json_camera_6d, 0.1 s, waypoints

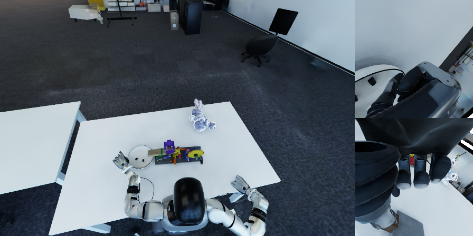R 376 418 935, 20 34 92, 81 47 -34, 26, tips 6 -77 135, 6 -116 133, 13 -77 86, 27 -80 86, 39 -82 70. L -368 258 1007, -18 -15 97, -64 -73 -23, 33, tips 7 70 135, 3 116 134, 10 78 86, 25 81 82, 38 84 71. Camera 1011, 2 -66 -75
{"right": {"position": [0.376, 0.418, 0.935], "rotation": [0.551, -0.815, 0.181, 0.811, 0.472, -0.345], "gripper": 0.026, "thumb": [0.006, -0.077, 0.135], "index": [0.006, -0.116, 0.133], "middle": [0.013, -0.077, 0.086], "ring": [0.027, -0.080, 0.086], "little": [0.039, -0.082, 0.070]}, "left": {"position": [-0.368, 0.258, 1.007], "rotation": [-0.749, 0.662, -0.031, -0.639, -0.734, -0.231], "gripper": 0.033, "thumb": [0.007, 0.070, 0.135], "index": [0.003, 0.116, 0.134], "middle": [0.010, 0.078, 0.086], "ring": [0.025, 0.081, 0.082], "little": [0.038, 0.084, 0.071]}}

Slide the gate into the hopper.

{"right": {"position": [0.379, 0.425, 0.935], "rotation": [0.549, -0.814, 0.189, 0.809, 0.461, -0.364], "gripper": 0.030, "thumb": [0.006, -0.078, 0.134], "index": [0.006, -0.116, 0.133], "middle": [0.013, -0.077, 0.086], "ring": [0.028, -0.080, 0.086], "little": [0.039, -0.082, 0.070]}, "left": {"position": [-0.367, 0.258, 1.007], "rotation": [-0.752, 0.659, -0.030, -0.637, -0.737, -0.228], "gripper": 0.036, "thumb": [0.007, 0.071, 0.135], "index": [0.004, 0.115, 0.134], "middle": [0.010, 0.078, 0.085], "ring": [0.025, 0.081, 0.082], "little": [0.038, 0.084, 0.071]}}
